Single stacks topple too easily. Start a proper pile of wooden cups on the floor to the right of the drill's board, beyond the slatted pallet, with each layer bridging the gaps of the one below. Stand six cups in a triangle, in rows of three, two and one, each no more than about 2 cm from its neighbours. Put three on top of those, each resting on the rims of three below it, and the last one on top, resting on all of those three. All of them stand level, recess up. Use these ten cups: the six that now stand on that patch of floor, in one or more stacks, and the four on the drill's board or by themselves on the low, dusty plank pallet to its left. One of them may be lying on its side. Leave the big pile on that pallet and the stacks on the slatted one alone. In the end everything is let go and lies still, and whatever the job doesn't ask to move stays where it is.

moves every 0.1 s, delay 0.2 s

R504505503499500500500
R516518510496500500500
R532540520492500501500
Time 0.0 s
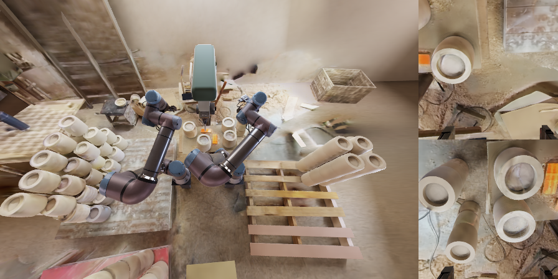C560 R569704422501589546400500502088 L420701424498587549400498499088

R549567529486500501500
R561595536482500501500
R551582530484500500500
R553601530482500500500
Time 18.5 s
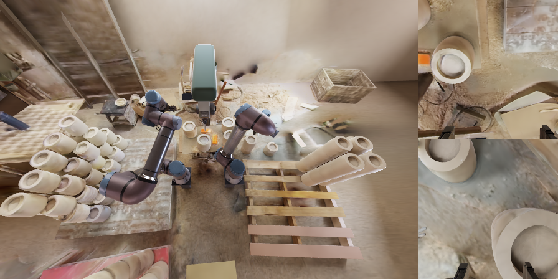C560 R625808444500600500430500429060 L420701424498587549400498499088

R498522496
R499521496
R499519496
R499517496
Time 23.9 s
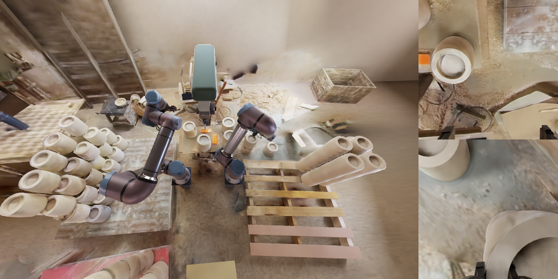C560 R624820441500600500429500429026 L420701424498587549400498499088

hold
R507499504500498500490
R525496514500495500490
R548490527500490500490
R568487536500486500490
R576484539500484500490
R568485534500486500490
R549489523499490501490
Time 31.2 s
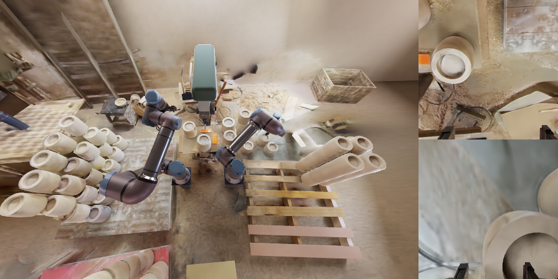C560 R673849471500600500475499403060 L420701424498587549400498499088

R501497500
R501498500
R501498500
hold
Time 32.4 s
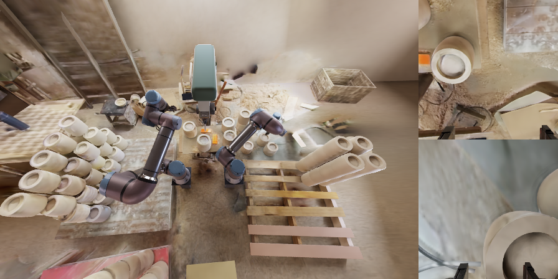C560 R673848471500600500475499403060 L420701424498587549400498499088

R423495477
R406493468
R394491460
R388489453
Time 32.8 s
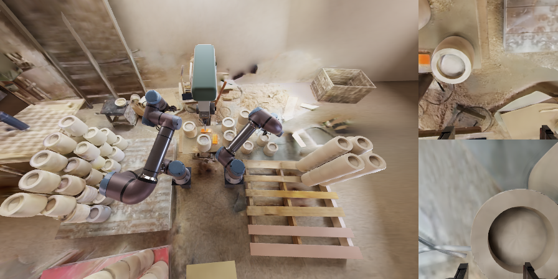C560 R661848468500600500475499403060 L420701424498587549400498499088

R389488448
R397488447
R411489452
R433491462
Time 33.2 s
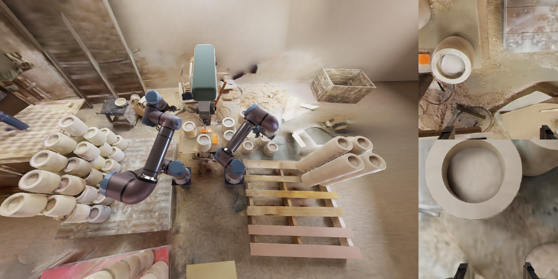C560 R636845458500600500475499403060 L420701424498587549400498499088

R455494474
R474497484
R486498492
R493499496
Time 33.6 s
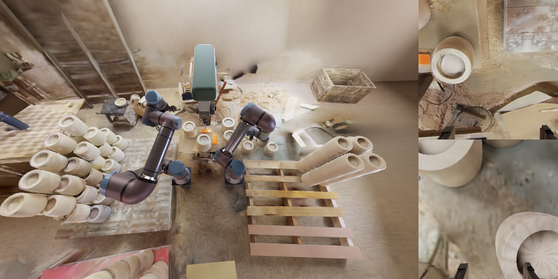C560 R618843448500600500475499403060 L420701424498587549400498499088

R496500499
R498500499
hold
hold
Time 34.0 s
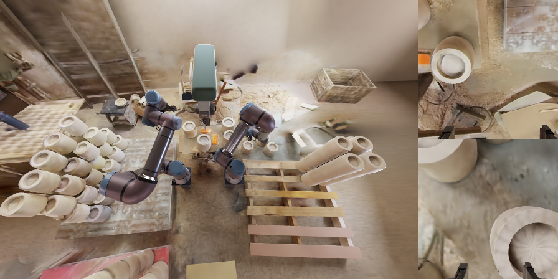C560 R616842447500600500475499403060 L420701424498587549400498499088

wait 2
R501496503
R502485511500498500500
R502468522500496500500
R502446534500493500500
R500422544500491500500
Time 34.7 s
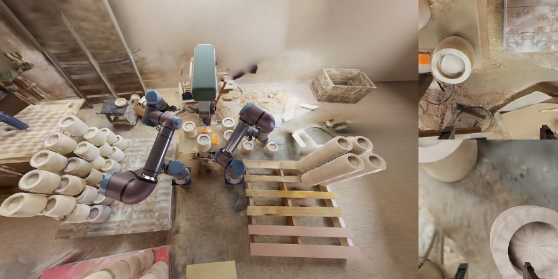C560 R616842447500600500475499403060 L420701424498587549400498499088

R496400549500489500500
R490381551500487500500
R490403539500490500500
R484394535500489500500
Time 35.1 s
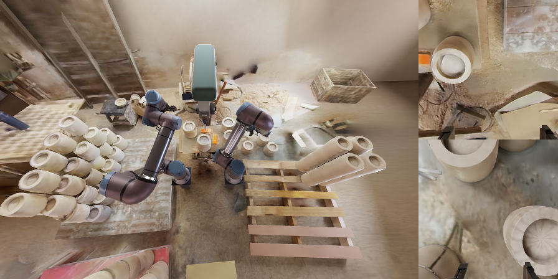C560 R616825457500600500481500402060 L420701424498587549400498499088

R478389529500489500500
R472381524500489500500
R468381518500489500500
R469393511500490500500
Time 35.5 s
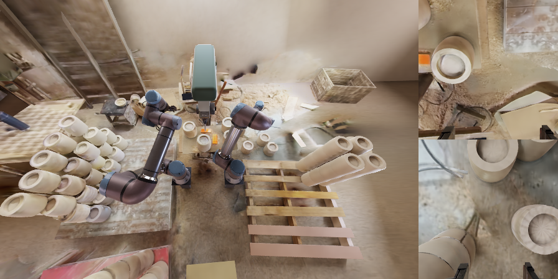C560 R613799466500600500491500400060 L420701424498587549400498499088

R474416506500493500500
R482444502500495500500
R489467501
R495482500
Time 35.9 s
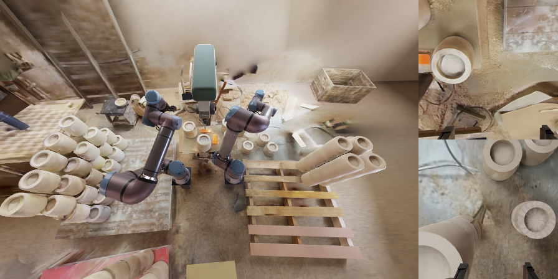C560 R606774470500600500498500400060 L420701424498587549400498499088

R498491500
R499496500
R500498500
hold
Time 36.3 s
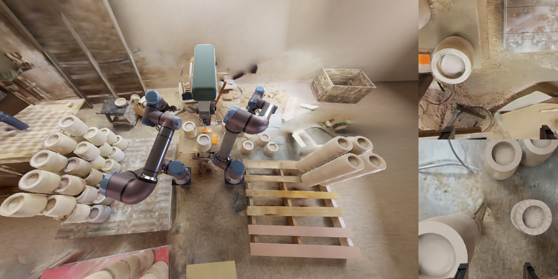C560 R604768470500600500500500400060 L420701424498587549400498499088

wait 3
R500506503
R499511506
R498516508
R497521510
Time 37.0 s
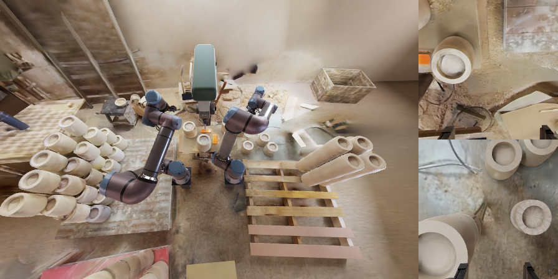C560 R604768470500600500501500400060 L420701424498587549400498499088

R497523511
R497524511
R497520508
R497521508
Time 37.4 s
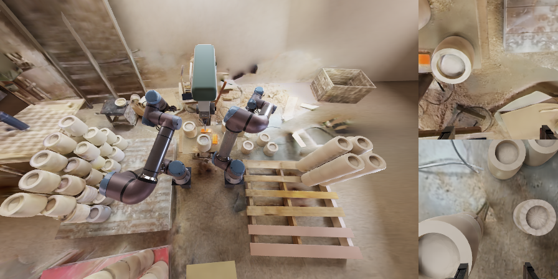C560 R603771472500600500501500400060 L420701424498587549400498499088

R497521508
R497523509
R497524509
R497524509
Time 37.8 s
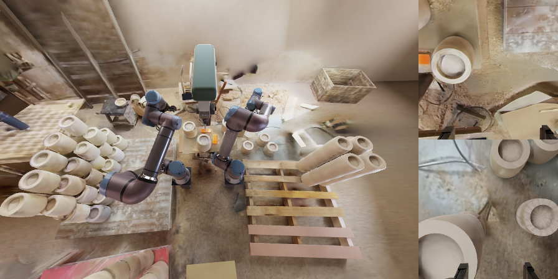C560 R603776474500600500501500400060 L420701424498587549400498499088

R497523509
R497521508
R497519508
R497517507
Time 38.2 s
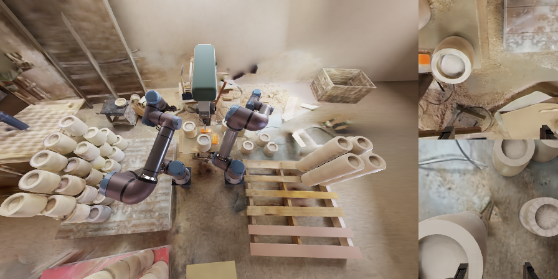C560 R602781477500600500501500400060 L420701424498587549400498499088

R498516507
R498514506
R498513506
R498512505
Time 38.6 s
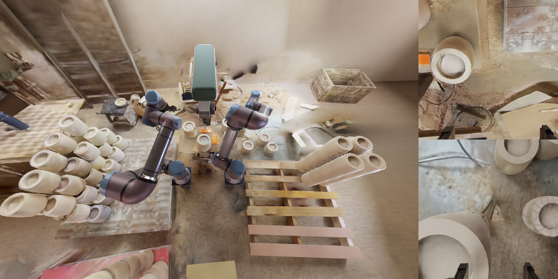C560 R602785478500600500501500400060 L420701424498587549400498499088

R499511504
R499511504
R499510504
R499509503
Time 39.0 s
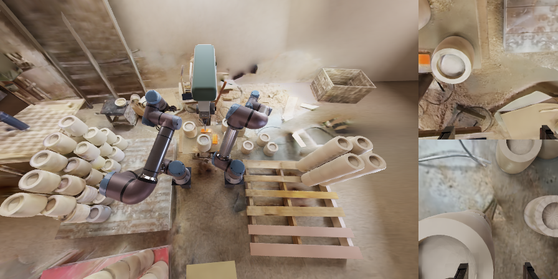C560 R601787480500600500501500400060 L420701424498587549400498499088

R499508503
R499508503
R499507502
R499507502
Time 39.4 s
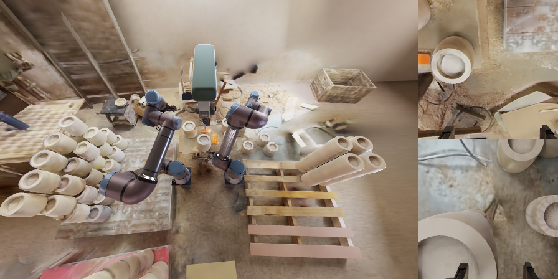C560 R601789480500600500501500400060 L420701424498587549400498499088

R499506502
R499506502
R499506502
R499506502
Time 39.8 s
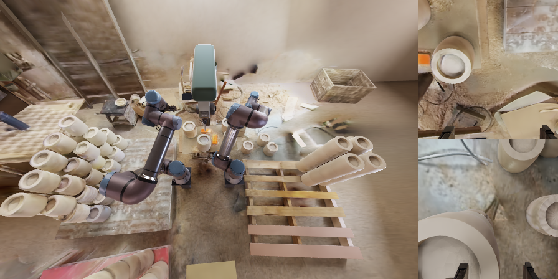C560 R601790481500600500501500400060 L420701424498587549400498499088

R499506502
R499506502
R499506502
R499506502
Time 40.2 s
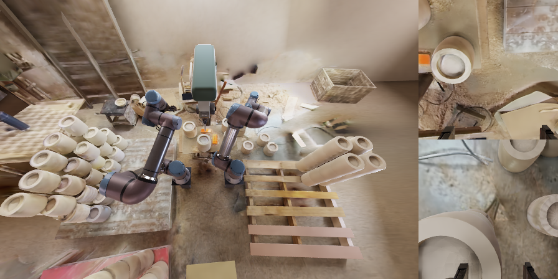C560 R601791481500600500501500400060 L420701424498587549400498499088

R500505502
R500505501
R500504501
R500503500
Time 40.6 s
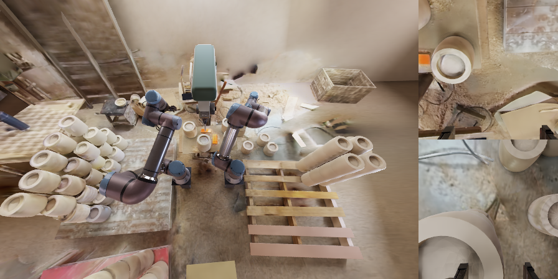C560 R601791482500600500501500400060 L420701424498587549400498499088

R500503500
R500502500
R500502500
hold
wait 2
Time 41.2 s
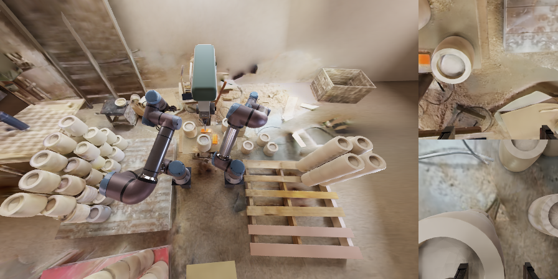C560 R601792482500600500501500400060 L420701424498587549400498499088

hold
hold
R500500500500500500460
R500500500500500500460
R500499500500500500460
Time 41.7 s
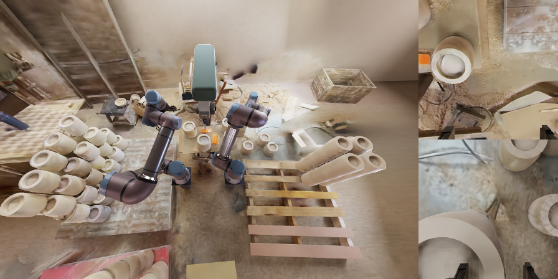C560 R601792482500600500500500400060 L420701424498587549400498499088

hold
R500499500500500500460
R500499500500500500465
R499493500500500500475
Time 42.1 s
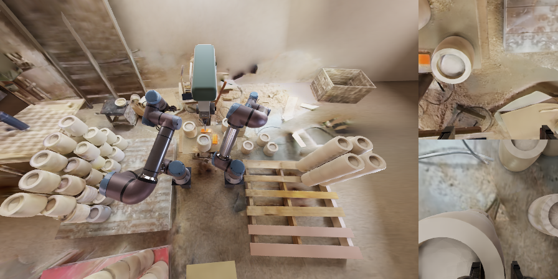C560 R601792482500600500500500400035 L420701424498587549400498499088

R500487500500500500475
R500482500500500500475
R500481501
R500484501
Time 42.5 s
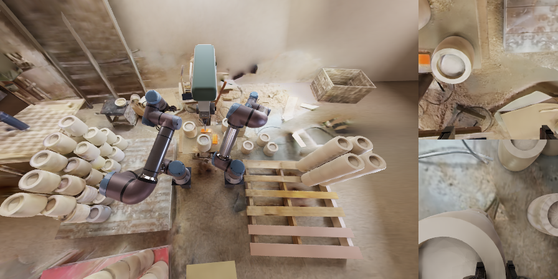C560 R600792482500600499500499400025 L420701424498587549400498499088

R500489501
R500493501
R501495501
R501496501
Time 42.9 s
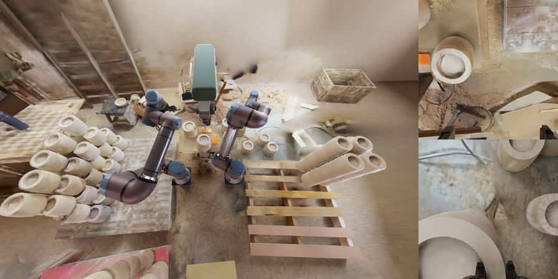C560 R600789482499600499500499400025 L420701424498587549400498499088

R501497501
R501498501
hold
hold
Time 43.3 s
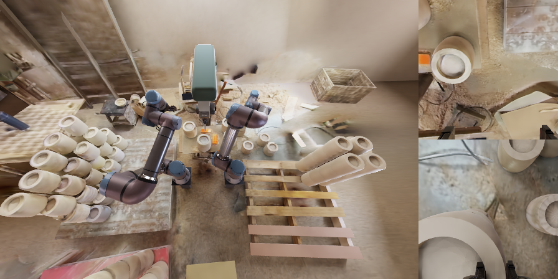C560 R600788482500600499500499400025 L420701424498587549400498499088

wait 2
R508500491500501500490
R529498468500504500490
R556497432500508500490
R578497392500512500490
R567498404500510500490
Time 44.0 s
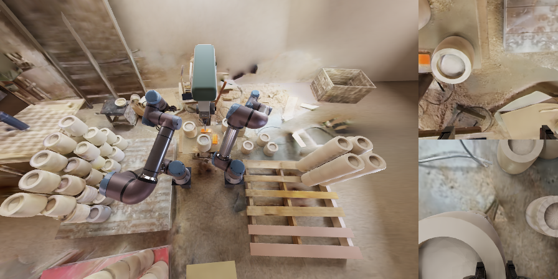C560 R603787480500600500499500400025 L420701424498587549400498499088

R570499379500513500490
R548501408500510500490
R547503388500512500490
R539506378500513500490
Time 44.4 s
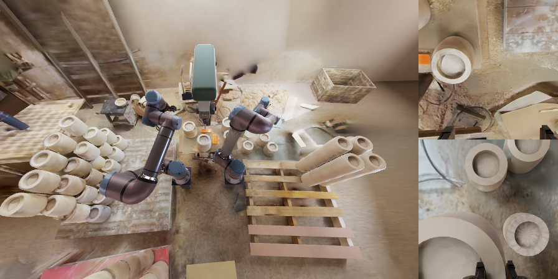C560 R620786456500600500490500400025 L420701424498587549400498499088

R529506400500510500490
R521507402500510500490
R512507423500508500490
R506506446500506500490
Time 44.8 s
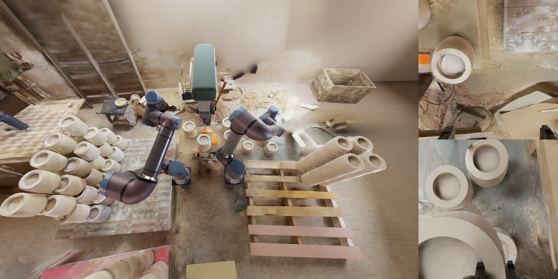C560 R631786430500600500480500402025 L420701424498587549400498499088

R502505466500504501490
R500503481
R499502491
R499502495
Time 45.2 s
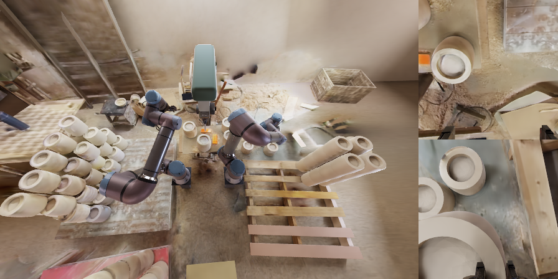C560 R633788415500600500475500403025 L420701424498587549400498499088

R498502497
R498502498
hold
hold
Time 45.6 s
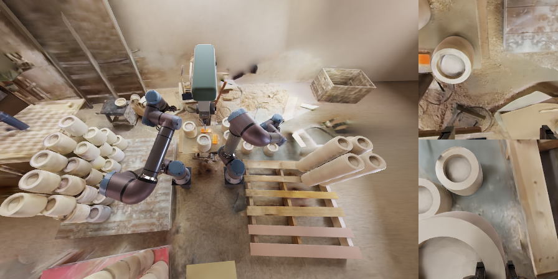C560 R633788413500600500474500403025 L420701424498587549400498499088

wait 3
R504506502
R513524506
R525552510
R536584512
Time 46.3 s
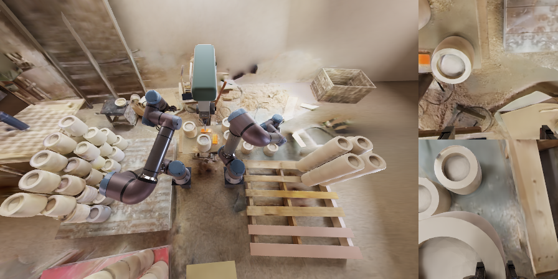C560 R633789413499600500474500403025 L420701424498587549400498499088

R542614511
R533597508
R529612504
R521620499
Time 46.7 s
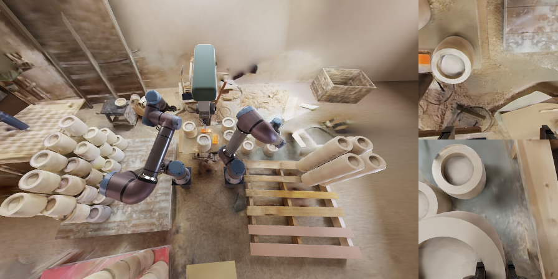C560 R640805416499600500474500403025 L420701424498587549400498499088

R515627494
R509600494
R503590491
R500568492
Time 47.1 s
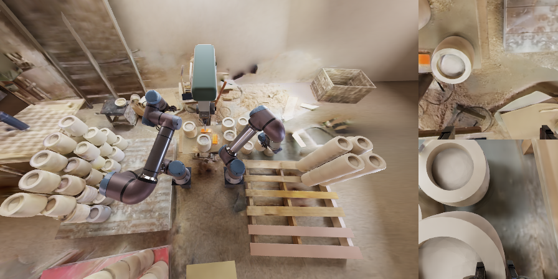C560 R646829416499600500474500403025 L420701424498587549400498499088

R499547494
R499530496
R500516497
R500508499
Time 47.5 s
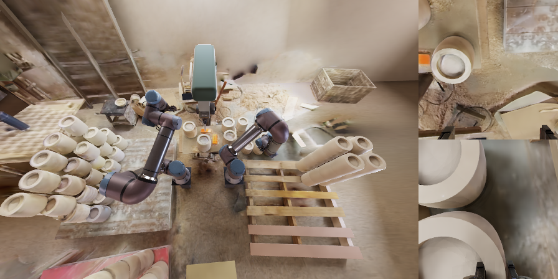C560 R646851414499600500474500403025 L420701424498587549400498499088

R501503499
hold
hold
R500497500
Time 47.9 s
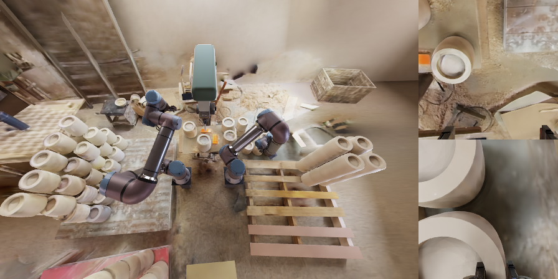C560 R646854414500600500474500403025 L420701424498587549400498499088

R500497500
R500497500
R500497501
hold
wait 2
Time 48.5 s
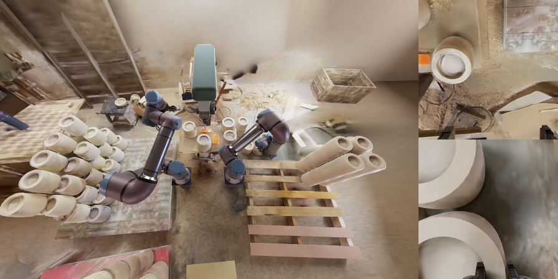C560 R646854414500600500474500403025 L420701424498587549400498499088

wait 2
R500502501
R500503502
R501504502
R501505503
R501505503
R501504503
R501504503
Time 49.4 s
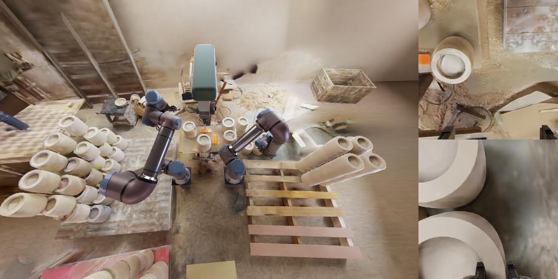C560 R646854414500600500474500403025 L420701424498587549400498499088

R501504503
R501504503
R501504503
R501503503
